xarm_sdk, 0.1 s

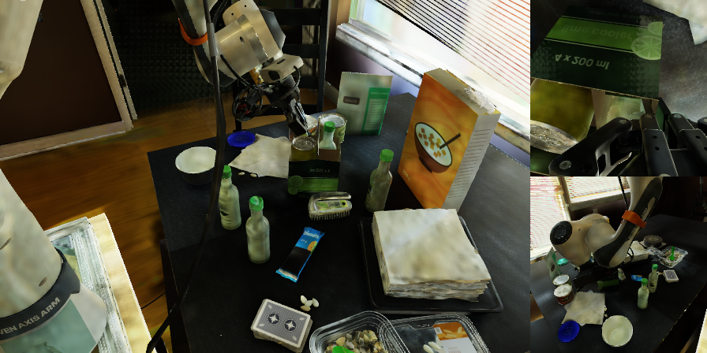R 612 171 120, 26 -46 -85, 64 74 -20, 8. Camera 144 -402 623, 39 66 -65, 85 -53 -3
arm.set_servo_cartesian([612.1, 171.0, 119.7, -166.7, 29.1, 145.8])
arm.set_gripper_position(76)

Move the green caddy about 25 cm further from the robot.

arm.set_servo_cartesian([622.4, 173.3, 154.5, -165.4, 30.0, 145.7])
arm.set_gripper_position(65)
